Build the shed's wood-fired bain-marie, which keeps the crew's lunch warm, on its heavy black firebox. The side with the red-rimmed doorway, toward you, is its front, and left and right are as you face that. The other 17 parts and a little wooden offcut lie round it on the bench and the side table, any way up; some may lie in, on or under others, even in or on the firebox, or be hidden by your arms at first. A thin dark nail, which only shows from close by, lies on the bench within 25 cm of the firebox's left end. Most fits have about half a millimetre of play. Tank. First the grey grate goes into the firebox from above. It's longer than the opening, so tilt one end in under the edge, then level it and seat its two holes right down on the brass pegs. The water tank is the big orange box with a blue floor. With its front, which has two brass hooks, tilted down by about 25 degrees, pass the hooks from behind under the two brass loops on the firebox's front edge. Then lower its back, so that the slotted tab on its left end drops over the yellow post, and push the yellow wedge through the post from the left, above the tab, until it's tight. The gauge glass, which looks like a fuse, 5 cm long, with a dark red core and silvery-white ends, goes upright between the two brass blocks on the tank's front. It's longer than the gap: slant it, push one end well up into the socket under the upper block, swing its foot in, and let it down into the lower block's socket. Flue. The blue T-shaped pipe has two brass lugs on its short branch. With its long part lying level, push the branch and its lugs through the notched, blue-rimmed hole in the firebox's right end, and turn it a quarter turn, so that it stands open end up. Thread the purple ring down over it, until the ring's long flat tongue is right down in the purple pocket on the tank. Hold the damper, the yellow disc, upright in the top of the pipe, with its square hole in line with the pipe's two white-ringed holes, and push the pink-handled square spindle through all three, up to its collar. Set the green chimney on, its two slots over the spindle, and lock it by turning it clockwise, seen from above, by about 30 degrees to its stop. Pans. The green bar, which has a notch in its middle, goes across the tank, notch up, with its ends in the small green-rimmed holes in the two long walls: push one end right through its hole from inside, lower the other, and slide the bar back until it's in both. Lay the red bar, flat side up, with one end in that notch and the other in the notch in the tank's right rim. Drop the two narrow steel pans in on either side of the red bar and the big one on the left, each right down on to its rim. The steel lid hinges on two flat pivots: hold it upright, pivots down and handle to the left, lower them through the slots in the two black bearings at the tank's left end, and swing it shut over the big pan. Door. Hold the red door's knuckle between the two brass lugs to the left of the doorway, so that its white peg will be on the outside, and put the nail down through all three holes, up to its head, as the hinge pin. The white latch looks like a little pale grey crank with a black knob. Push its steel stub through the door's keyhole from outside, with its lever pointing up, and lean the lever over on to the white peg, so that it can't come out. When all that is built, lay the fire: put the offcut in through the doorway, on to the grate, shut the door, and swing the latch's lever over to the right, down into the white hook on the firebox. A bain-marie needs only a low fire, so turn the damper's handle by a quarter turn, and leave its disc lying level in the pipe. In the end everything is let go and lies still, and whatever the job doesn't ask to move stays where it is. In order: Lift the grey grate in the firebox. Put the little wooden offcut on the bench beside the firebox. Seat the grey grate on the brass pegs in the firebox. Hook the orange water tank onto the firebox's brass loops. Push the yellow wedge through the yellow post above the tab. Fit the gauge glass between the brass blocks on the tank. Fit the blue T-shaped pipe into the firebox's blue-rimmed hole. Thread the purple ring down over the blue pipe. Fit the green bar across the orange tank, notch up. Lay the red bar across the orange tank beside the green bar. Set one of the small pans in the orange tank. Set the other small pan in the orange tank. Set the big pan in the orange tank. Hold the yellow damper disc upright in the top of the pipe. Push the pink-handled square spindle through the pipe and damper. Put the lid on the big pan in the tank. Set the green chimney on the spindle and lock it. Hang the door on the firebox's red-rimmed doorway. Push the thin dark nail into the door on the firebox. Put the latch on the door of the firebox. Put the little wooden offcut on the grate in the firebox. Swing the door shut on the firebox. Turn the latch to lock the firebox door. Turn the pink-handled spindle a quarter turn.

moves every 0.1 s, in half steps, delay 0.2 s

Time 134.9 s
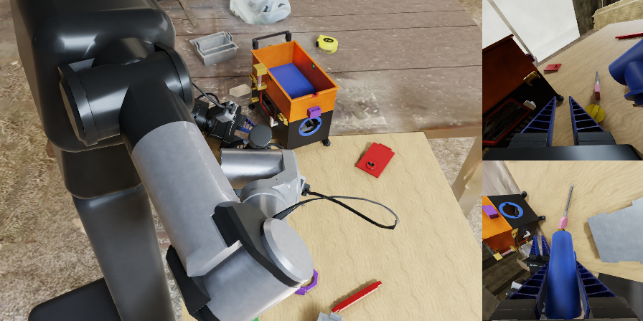C546 R504695426505574567466564431048e499618317 L516705459594528483473538412028e392659491

R538502514524516483490
R542504517524516481490
R545506519524516481490
R549508522526516481490
